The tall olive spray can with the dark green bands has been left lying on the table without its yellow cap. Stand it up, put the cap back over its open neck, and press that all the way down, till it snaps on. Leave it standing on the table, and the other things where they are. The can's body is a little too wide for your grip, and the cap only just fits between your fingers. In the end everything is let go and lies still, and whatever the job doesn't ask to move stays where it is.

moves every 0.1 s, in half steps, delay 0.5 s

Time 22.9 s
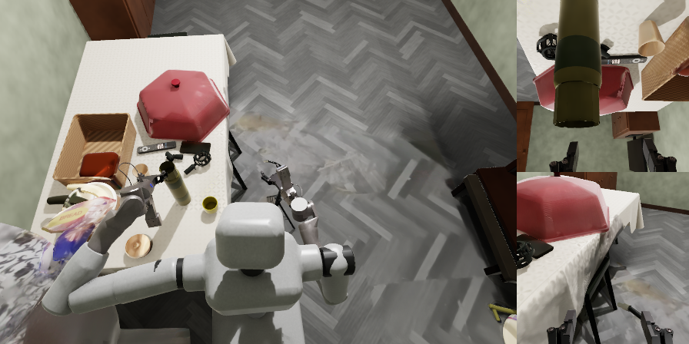C561 R512804424453527584587499549070e570794292 L401754389485570570402500479069e370730276

R473502479500492500500 L473486492503500501500
R476502480500492500500 L473484492
R474502481500492500500 L473486492
R474502481500492500500 L473484494503500501500
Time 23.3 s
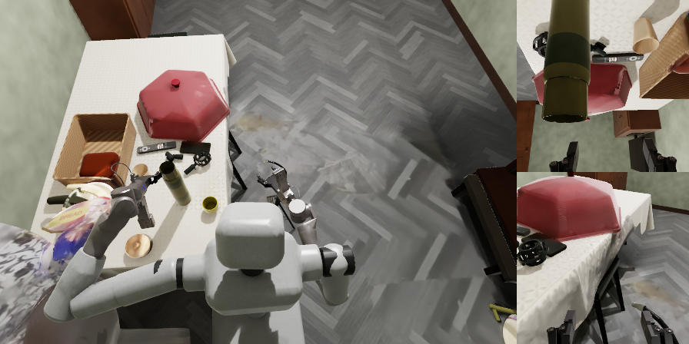C561 R507805420450527582585499552070e570794291 L397752387486569571402500480069e371732273

R473500479500492500500 L473486494
R477500482500494500500 L475486493
R477502482500492500500 L473486494502500499500
R474502481501492502500 L473486494
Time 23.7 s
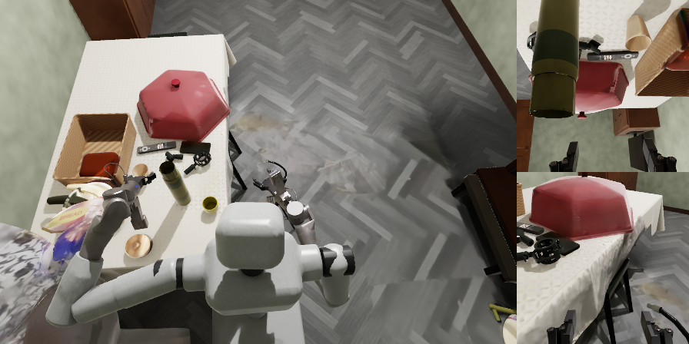C561 R502805417445527579582499557070e571793290 L392750386486569571402500481069e372734270

R474504481500492500500 L473486492502500499500e505496482
R474506481500492500500 L473486492e507494482
R474506481500492500500 L471490489501500502500
R476506480500492500500 L472488490
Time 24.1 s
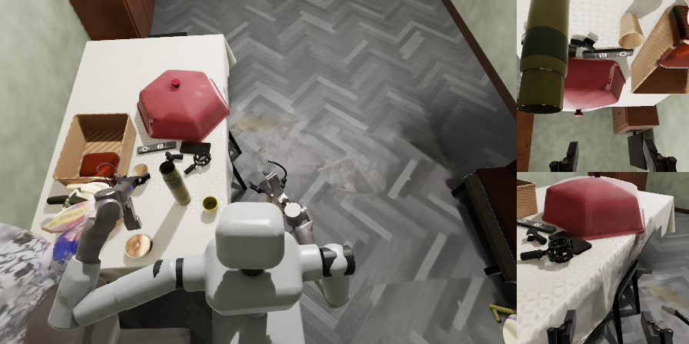C561 R497805413441526576579499561070e571793290 L388748385487568572402500482069e373735268

R474506481500492500500 L473486492
R478506484499494498500 L475486493502500499500
R477506482499492498500 L485490496e505490487
R475502483500492500500 L493494499e504484485
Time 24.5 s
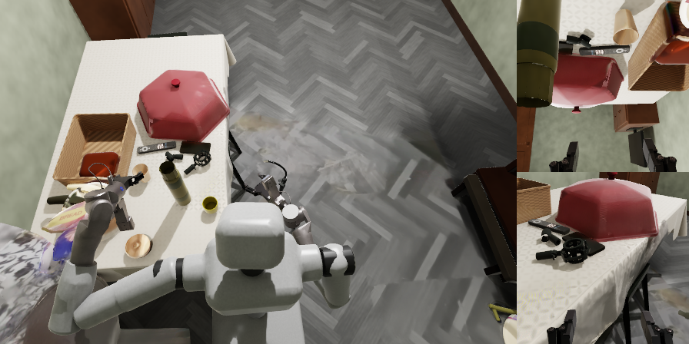C561 R492805410437525574576500565070e571793290 L383746383487568572402500483069e374735266

R473502483501492502500 L497502497
R473504483500492500500
R473504483500492500500
R473502483500492500500
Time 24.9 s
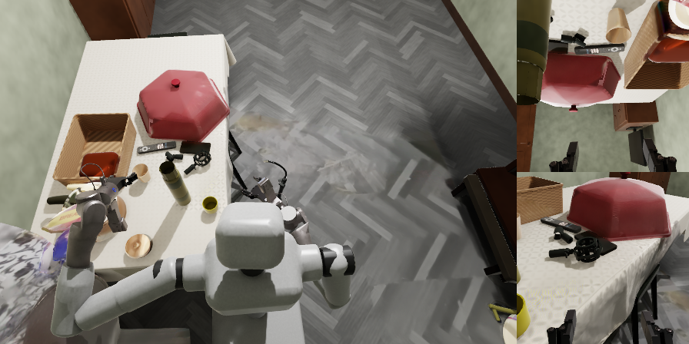C561 R487806406434526570573500569070e571793290 L379744382488567573401500483069e374736265

R473504483500492500500 Le502486490
R477504486500492500500 Le502486490
R477504486501492502500
R475504487501492502500
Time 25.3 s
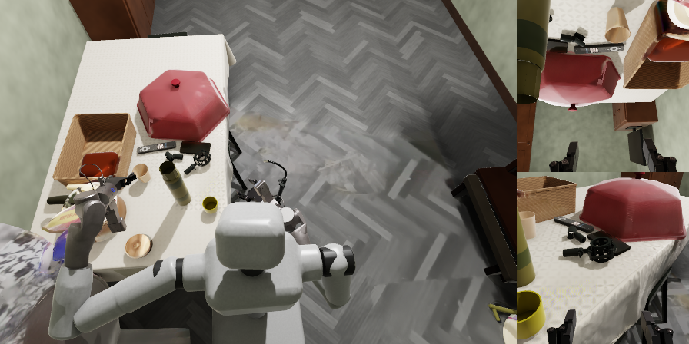C561 R482807403430526567569500573070e571793290 L379744382487567573401500483069e375734263

R473508483500492500500
R472506486500492500500
R471506484500492500500
R472504486500492500500
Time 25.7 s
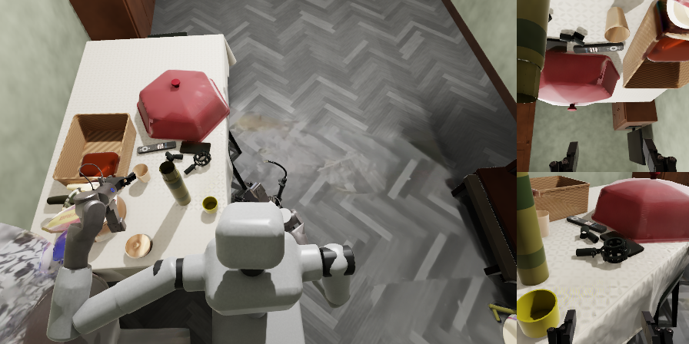C561 R478807400426525563565500576070e571793291 L378744382487567573402500483069e375733263

R471504484500492500500
R475504487500492500500
R475508487501492502500
R475510489501494502500
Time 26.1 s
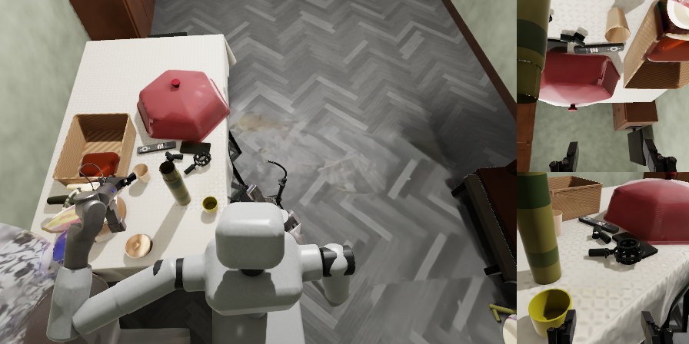C561 R473809397423525559561500580070e570794292 L379744382487567573401500483069e375732263

R473512488500492500500
R471510489500492500500
R474508490502492499500
R475508489500492500500
